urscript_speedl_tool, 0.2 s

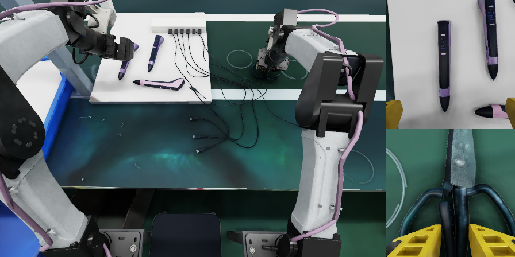R 278 544 541, 9 88 46, 98 -1 -18, 25. L -252 420 490, 11 78 61, 98 0 -18, 93. Camera 563, 0 89 45, 100 0 0

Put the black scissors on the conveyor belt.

speedl(in_tool([0.004, 0.000, -0.005, -0.01, 0.01, 0.01]), a=5) # right
rq_move(154) # right
speedl(in_tool([0.000, 0.000, 0.000, 0.00, 0.00, 0.00]), a=5) # left
rq_move(0) # left
